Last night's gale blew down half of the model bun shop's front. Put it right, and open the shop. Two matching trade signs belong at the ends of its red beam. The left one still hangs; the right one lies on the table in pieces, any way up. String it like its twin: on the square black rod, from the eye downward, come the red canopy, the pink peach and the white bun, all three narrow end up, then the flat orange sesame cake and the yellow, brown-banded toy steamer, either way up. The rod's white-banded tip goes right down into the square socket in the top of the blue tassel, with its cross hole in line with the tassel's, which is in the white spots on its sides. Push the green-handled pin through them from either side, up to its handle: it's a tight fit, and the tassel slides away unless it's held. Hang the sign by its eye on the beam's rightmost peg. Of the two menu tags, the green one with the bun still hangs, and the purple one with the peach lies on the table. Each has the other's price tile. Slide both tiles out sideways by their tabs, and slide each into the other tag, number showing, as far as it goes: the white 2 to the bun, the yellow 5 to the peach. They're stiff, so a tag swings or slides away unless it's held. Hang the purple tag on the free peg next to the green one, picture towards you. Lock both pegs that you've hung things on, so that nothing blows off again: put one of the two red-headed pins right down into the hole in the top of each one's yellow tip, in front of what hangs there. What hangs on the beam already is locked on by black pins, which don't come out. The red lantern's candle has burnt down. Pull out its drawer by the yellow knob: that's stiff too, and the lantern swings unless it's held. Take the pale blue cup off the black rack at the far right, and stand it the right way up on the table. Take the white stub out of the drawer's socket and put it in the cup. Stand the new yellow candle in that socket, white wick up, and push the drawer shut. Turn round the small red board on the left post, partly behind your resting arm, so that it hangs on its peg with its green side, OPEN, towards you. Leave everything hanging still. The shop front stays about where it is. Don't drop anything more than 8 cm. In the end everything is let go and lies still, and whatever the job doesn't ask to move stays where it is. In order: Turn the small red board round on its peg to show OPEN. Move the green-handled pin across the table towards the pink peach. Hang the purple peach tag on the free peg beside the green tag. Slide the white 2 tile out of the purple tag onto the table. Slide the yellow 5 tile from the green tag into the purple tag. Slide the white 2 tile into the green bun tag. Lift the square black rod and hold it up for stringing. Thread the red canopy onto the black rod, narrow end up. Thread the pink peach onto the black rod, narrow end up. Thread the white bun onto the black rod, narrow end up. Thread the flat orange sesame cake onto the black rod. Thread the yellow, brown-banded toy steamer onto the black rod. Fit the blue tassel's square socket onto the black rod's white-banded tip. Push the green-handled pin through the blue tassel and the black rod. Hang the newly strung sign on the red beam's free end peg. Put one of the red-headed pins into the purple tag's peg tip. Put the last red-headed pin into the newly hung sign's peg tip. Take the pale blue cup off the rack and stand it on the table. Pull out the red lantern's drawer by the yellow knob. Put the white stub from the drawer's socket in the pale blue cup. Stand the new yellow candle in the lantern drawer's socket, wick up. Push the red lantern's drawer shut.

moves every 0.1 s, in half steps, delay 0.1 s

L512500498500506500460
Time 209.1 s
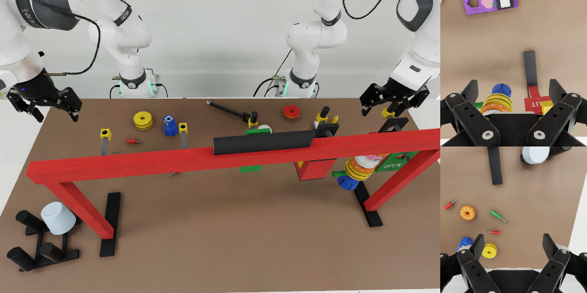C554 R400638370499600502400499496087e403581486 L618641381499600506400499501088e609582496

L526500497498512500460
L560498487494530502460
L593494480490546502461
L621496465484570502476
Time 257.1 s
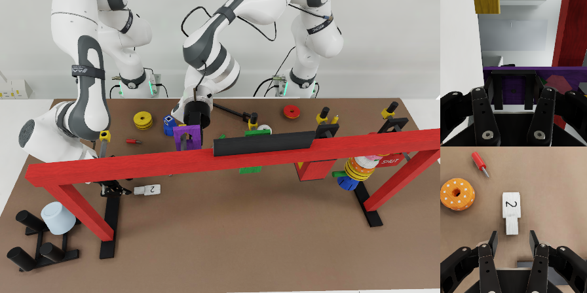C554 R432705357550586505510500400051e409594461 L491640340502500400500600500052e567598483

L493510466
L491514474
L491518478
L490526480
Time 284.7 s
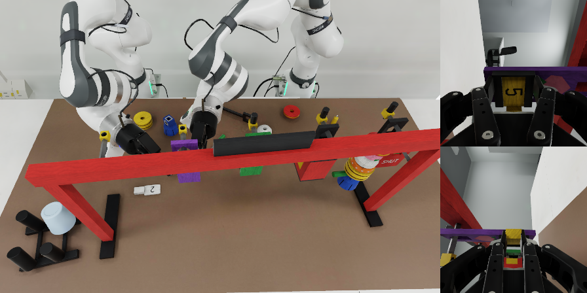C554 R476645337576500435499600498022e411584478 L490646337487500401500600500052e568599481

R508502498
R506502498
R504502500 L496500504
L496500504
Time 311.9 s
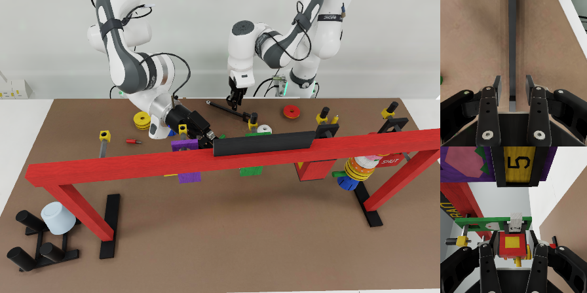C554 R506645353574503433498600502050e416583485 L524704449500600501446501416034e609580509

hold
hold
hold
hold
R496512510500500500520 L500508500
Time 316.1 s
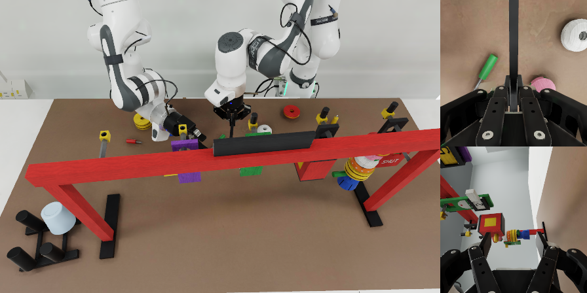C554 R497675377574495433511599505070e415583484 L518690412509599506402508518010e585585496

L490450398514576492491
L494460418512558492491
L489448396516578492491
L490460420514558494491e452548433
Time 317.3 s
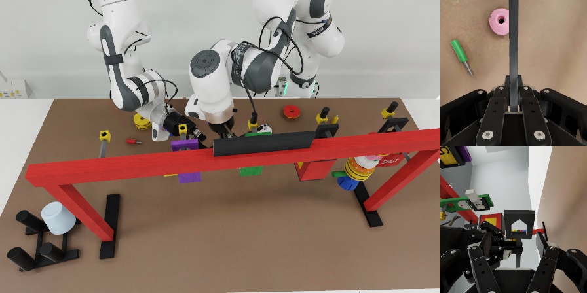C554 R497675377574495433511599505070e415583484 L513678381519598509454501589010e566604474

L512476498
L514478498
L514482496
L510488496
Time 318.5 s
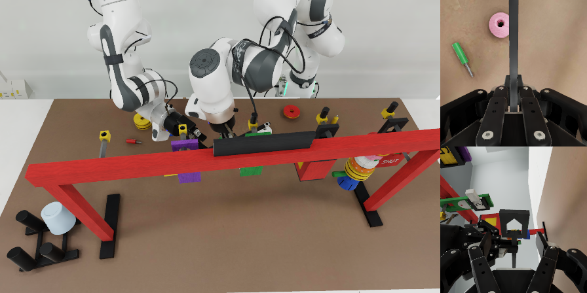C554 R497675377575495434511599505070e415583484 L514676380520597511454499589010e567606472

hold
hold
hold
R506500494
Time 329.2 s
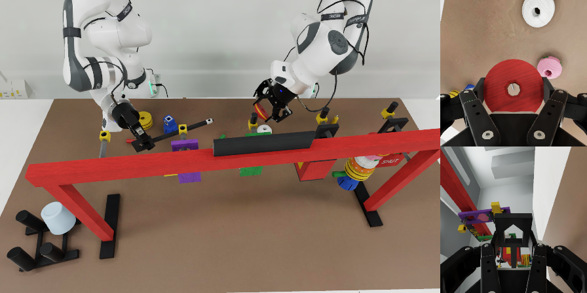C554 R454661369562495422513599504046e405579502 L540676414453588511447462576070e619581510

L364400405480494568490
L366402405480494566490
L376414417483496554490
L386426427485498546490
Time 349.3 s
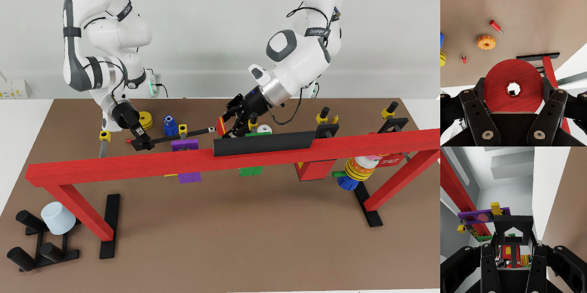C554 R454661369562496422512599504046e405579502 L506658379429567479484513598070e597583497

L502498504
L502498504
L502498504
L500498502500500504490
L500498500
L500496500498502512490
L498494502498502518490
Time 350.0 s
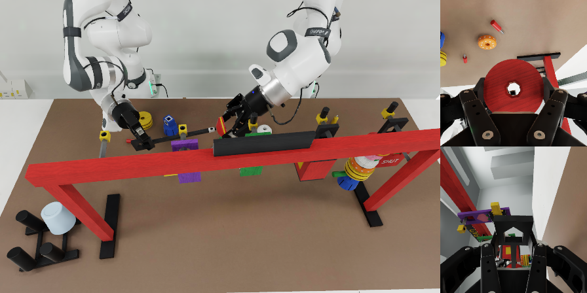C554 R454661369562496422512599504046e405579502 L506658379429567480484512598070e597583497

L498494502496502518490
L500498504496502516490
L502502504498502512490
L502502506498502508490
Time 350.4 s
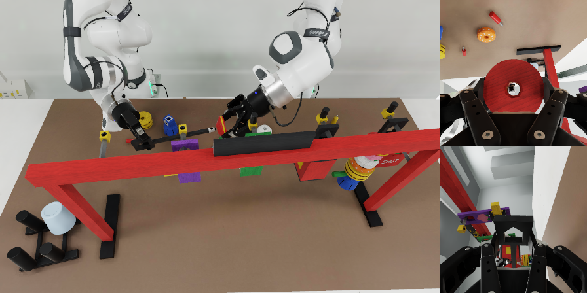C554 R454661369562496422512599504046e405579502 L506657379424562480484512598070e597583497

L502502504498502506490
L502502504
L502502504
L502504504
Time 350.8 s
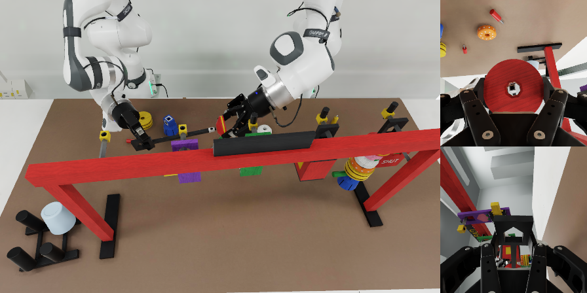C554 R454661369562496422512599504046e405579502 L506657379423561480485512598070e597583497

L502502504
hold
hold
L500496502
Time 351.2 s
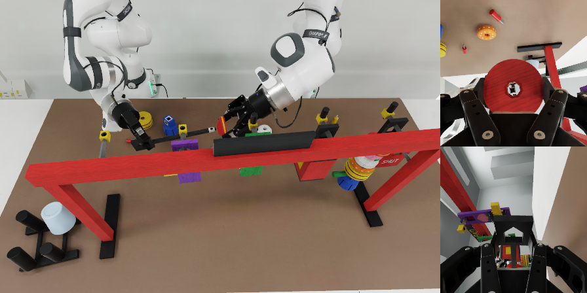C554 R454661369562496422512599504046e405579502 L506658379422560480485512598070e597583497

L500496504
L498496504
L498496504
hold
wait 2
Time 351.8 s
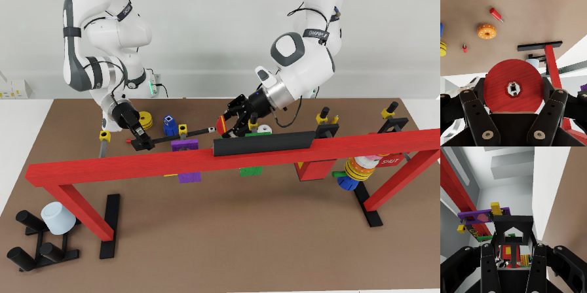C554 R454661369562496422512599504046e405579502 L506657379422559480485512598070e597582497

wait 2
L500502498
L498502496
L494502496
L492502498
L488502496
L488502496
L486502492
L486504490
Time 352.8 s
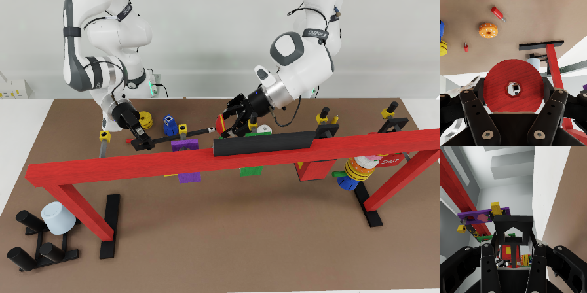C554 R454661369562496422512599504046e405579502 L505657380422559481485512598070e597582497

L486504488
L484504488
L484506486
L482506486
L484506486
L484506486
L484506486
L484506486
L484506486
L484506486
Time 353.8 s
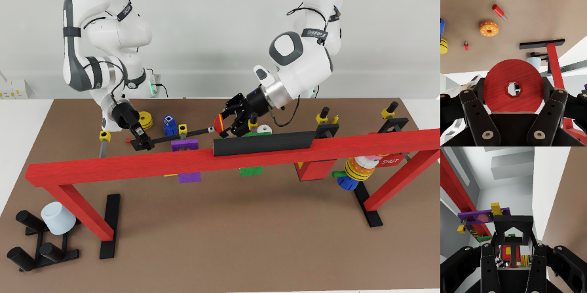C554 R454661368562496421512599504046e405579502 L504657380421559481485512598070e597583497

L486506488
L492504490
L500500492
L506500496
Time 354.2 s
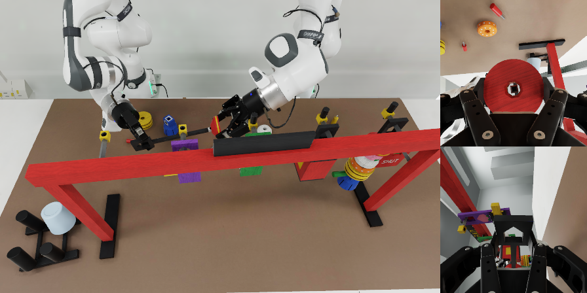C554 R454661369562496422512599504046e405579502 L501658379422559481485513598070e594583496

L512500496
L512498498
L512498498
L512498498
L510498500
L508498502
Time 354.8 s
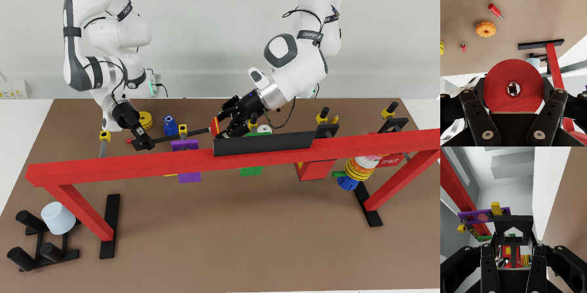C554 R454660369562496422512599504046e405579502 L501658378422559480485513598070e594583496

L506498502
L504498504
L504498506
L502498506
L492500502
L480502498
L462504493
L444506491
L428510486
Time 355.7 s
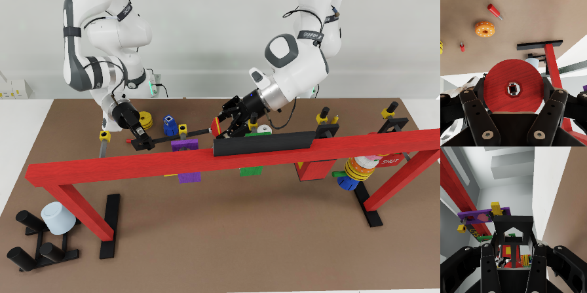C554 R454661369562496422512599504046e405579502 L502657378422559480484512598070e593583495

L416514482
L409514478
L407516476
L417514478
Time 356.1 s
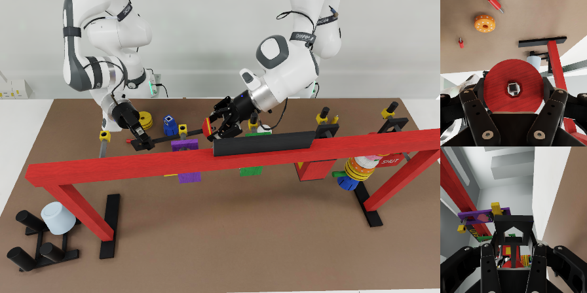C554 R454661368562496422512599504046e405579502 L494658378422559481485512598070e589585494

L427512478
L446510483
L460510485
L470508489
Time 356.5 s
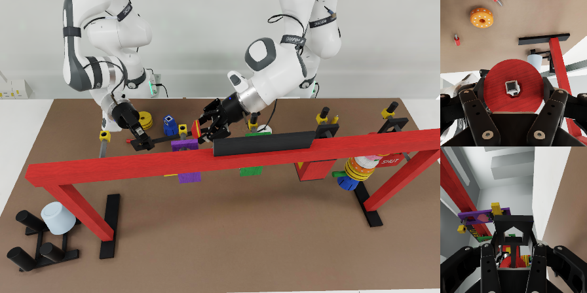C554 R454661368562496421512599504046e405579502 L487659376422559481485512598070e583587492

L474506491
L474506491
L474506491
L476506491
L482506494
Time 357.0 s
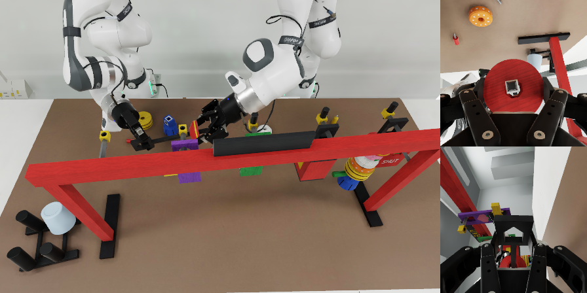C554 R454661368562496421512599504046e405579502 L486659376422559480485512598070e582588492

L490506496
L498502498
hold
L506498502
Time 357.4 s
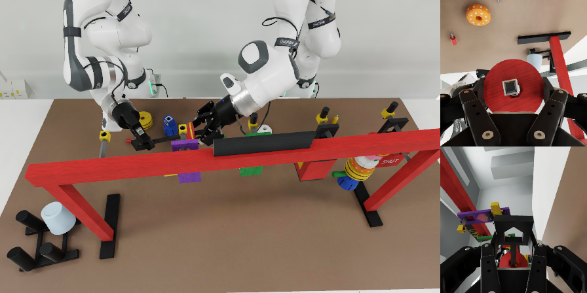C554 R454661369562496422512599504046e405579502 L483660375422560480485513598070e579589491

L506498502
L506498502
L506498502
L506498502
L506498502
L506498502
L506498502
L506498502500500500518
L506498502500500500518
L506498502500500500518
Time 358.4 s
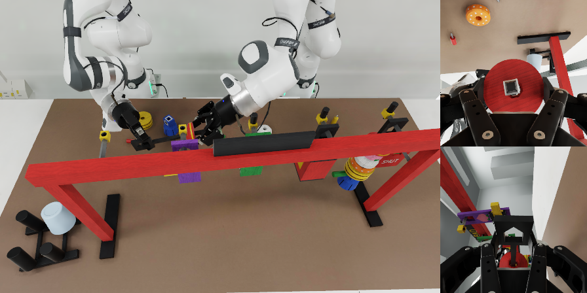C554 R454661369562496422512599504046e405579502 L483660375422560480485513598072e579589491

L506498504500500500514
L502496508
L500494510
L514486512
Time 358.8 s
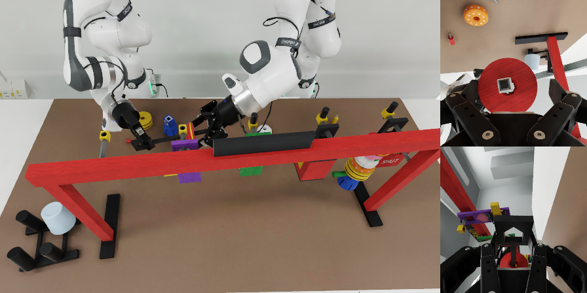C554 R454661369562496422512599504046e405579502 L484659374422559479484513598088e580588491

L528478517
L549472523500502494500
L565468530500502490500
L577478538499504474500
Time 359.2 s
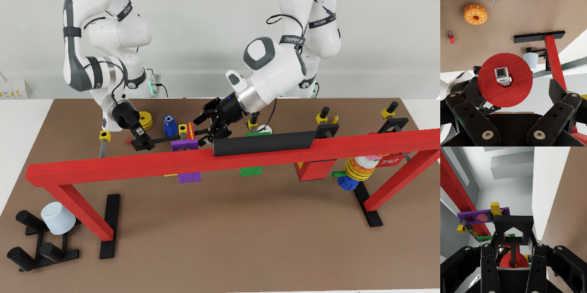C554 R454661369562496422512599504046e405579502 L488656374423560479484514598088e583587492

L585488544495504460500
L587510550491508442493
L559514543493506454493
L561528543491508446493
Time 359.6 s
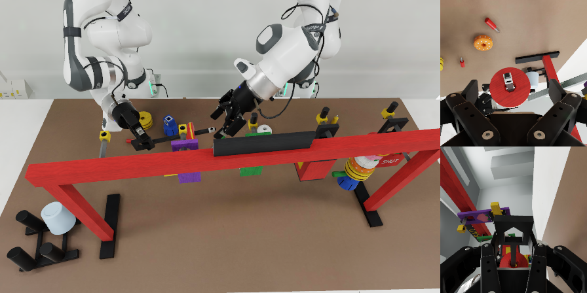C554 R454661369562496422512599504046e405579502 L501654377437575479489519598085e592584496

L573552548492516432500
L589570554492522418500
L594588566496534418500
L596600570496540420500
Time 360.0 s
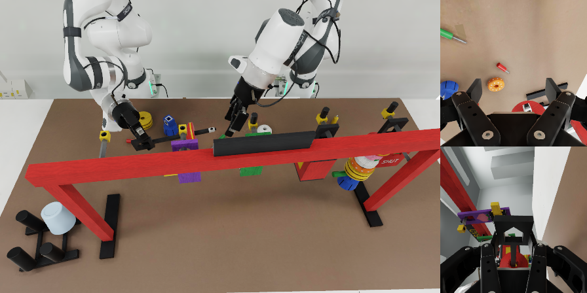C554 R454661369562496422512599504046e405579502 L513661383466591478505525597081e597582498

L588618574492546426500
L580628576488548430500
L562630576480548431500
L548626573474546433500
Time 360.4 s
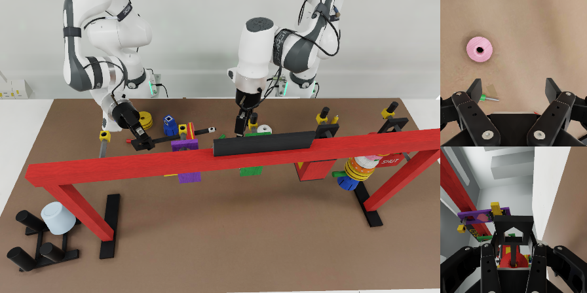C554 R454661369562496422512599504046e405579502 L527679392500597477535521591081e596582499

L526610563468540431500
L511600552464534429500
L495588536464524425500
L488584520462516419500
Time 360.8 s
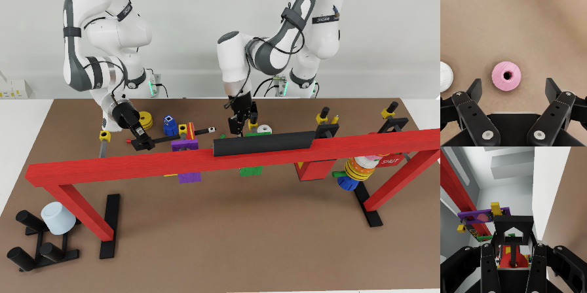C554 R454661369562496422512599504046e405579502 L532695402527588460560517578081e592583500

L478574503464510419500
L470564489466506423500
L468548479471504439500e346578482
L471532473475504451500e378570483
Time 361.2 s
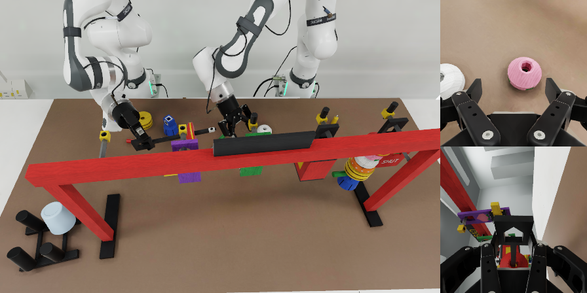C554 R454661369562496422512599504046e405579502 L531706408554564446569503573081e574589500

L479516471483502470500
L489504472488500482500
L495496472492500492500
L499494476494500494500
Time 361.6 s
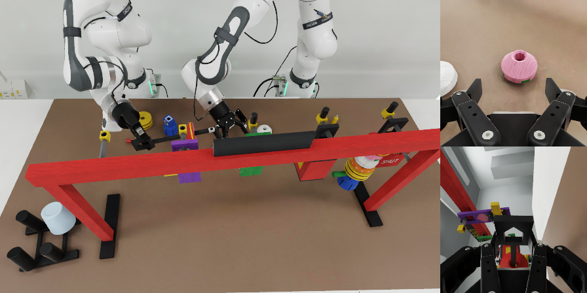C554 R454661369562496422512599504046e405579502 L529709407560556442570499572081e563595499

L498494480494500494500
L498496484494500494500
L496500490496500494500
L494504492
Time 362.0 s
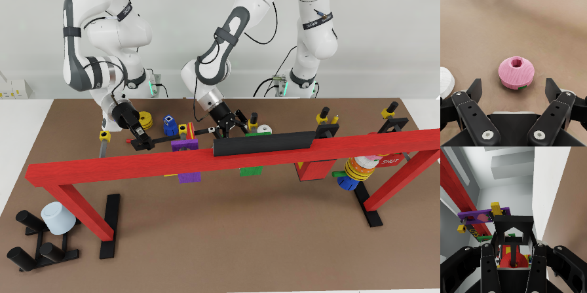C554 R454661369562496422512599504046e405579502 L529708405561554442569499572081e563595499

L496506494
L498506496
hold
hold
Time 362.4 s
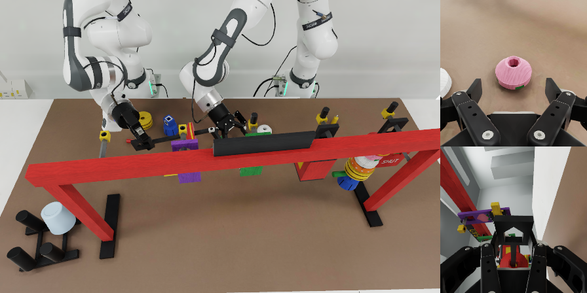C554 R454661369562496422512599504046e405579502 L529709405562552441569499572081e562596498

hold
L502496502
L502496502
L502498502
L502498502
L502498502
L502498502
L502498502
L508504496
L514510488
L529520477
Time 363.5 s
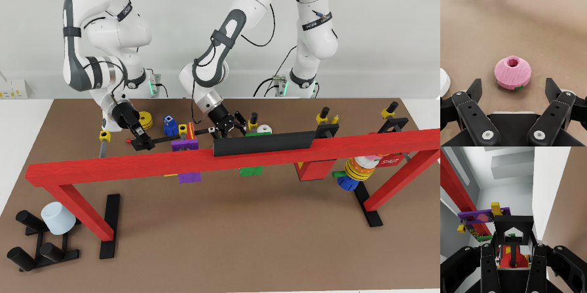C554 R454661369562496422512599504046e405579502 L529709404562552442569499572081e561597497

L539532467
L541540467
L537544469
L525538477
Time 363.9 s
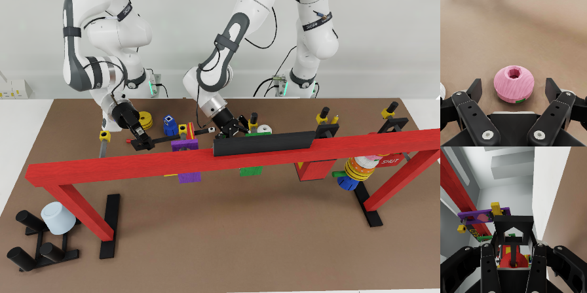C554 R454661369562496422512599504046e405579502 L535711399563552442568499573081e562597496

L514532484
L504528490
L500526494
L498524496
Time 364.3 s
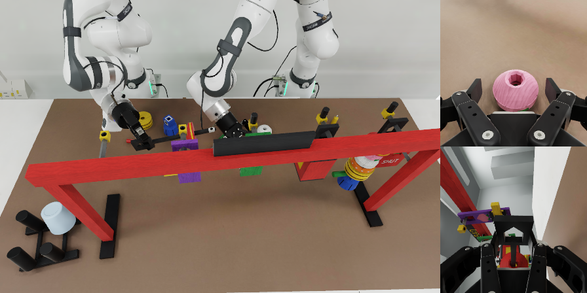C554 R454661369562496422512599504046e405579502 L537713398563552442568499573081e561597494

L498522496
L498520496
L498518496
L500514496500504502460
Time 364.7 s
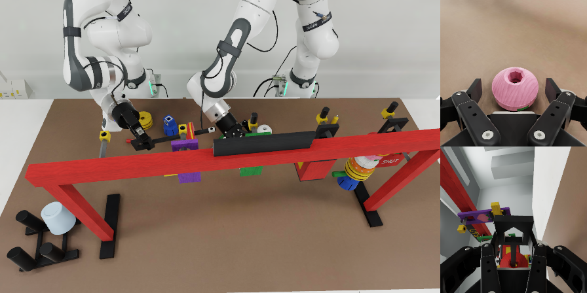C554 R454661369562496422512599504046e405579502 L536714398562552442569499573081e561598494

L502510496500504502460
L502504498500502500460
L502500502500500500460
L502502506500500500460
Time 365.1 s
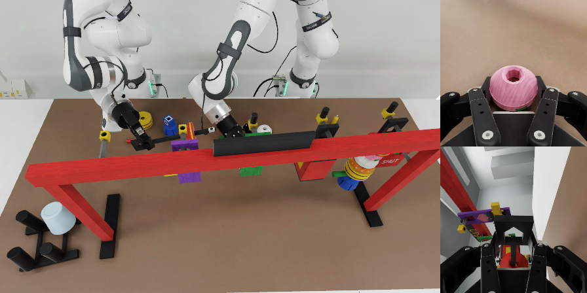C554 R454661369562496422512599504046e405579502 L536716397561553441570500572057e560598494

L502502506500500500460
L500490506500500500460
L500480506
L498460502502502496490
